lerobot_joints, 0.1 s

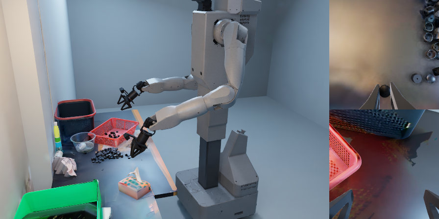R joints 5 -9 0 97 0 -41 1, 598 -295 139, 77 -8 -63, 2 -99 15, 89. L joints 28 37 -48 -67 65 35 -18, 682 297 47, 53 -4 -85, -7 -100 1, 13. Torso joints -170. Base. Camera 1084 1792 884, -35 -87 -34, -93 37 0
{"right_j1.pos": 5.2, "right_j2.pos": -9.0, "right_j3.pos": -0.3, "right_j4.pos": 96.7, "right_j5.pos": 0.2, "right_j6.pos": -40.9, "right_j7.pos": 0.7, "right_grip.pos": 99, "left_j1.pos": 27.8, "left_j2.pos": 37.0, "left_j3.pos": -48.3, "left_j4.pos": -67.4, "left_j5.pos": 65.2, "left_j6.pos": 35.0, "left_j7.pos": -18.1, "left_grip.pos": 15, "t1.pos": -170.0, "forward.pos": 0.0, "left.pos": 0.0, "turn_left.pos": 0.0}

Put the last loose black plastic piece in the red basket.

{"right_j1.pos": 5.2, "right_j2.pos": -9.0, "right_j3.pos": -0.3, "right_j4.pos": 96.7, "right_j5.pos": 0.2, "right_j6.pos": -40.9, "right_j7.pos": 0.7, "right_grip.pos": 99, "left_j1.pos": 27.4, "left_j2.pos": 37.2, "left_j3.pos": -47.6, "left_j4.pos": -71.0, "left_j5.pos": 66.3, "left_j6.pos": 36.8, "left_j7.pos": -21.1, "left_grip.pos": 0, "t1.pos": -170.0, "forward.pos": -0.1, "left.pos": 0.1, "turn_left.pos": 0.0}
